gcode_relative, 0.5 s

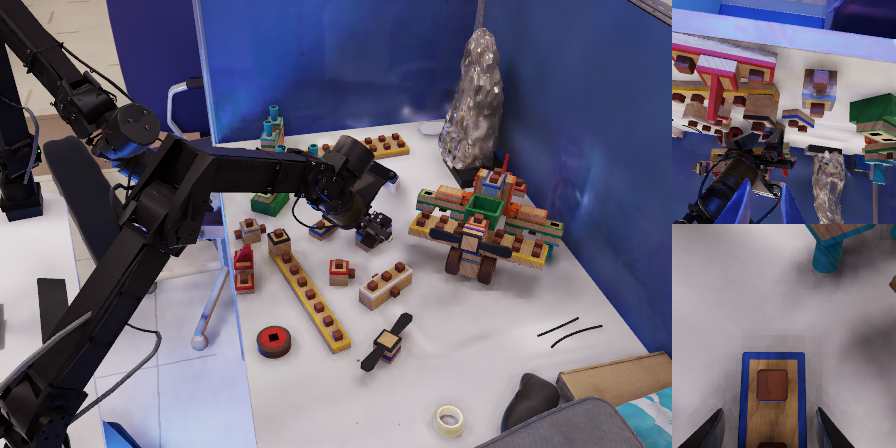R 564 -49 24, 56 20 -80, 35 -94 0, 51. L 297 25 119, 70 -20 -69, 15 98 -13, 20. Camera 161 -819 740, 31 71 -63, 92 -40 0

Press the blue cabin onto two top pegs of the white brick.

T1 G91 G1 X3.1 Y1.7 Z-6.2 A-0.1 B-0.1 C0.0 S45.7
T2 G91 G1 X0.0 Y0.0 Z0.0 A0.0 B0.0 C0.0 S20.4
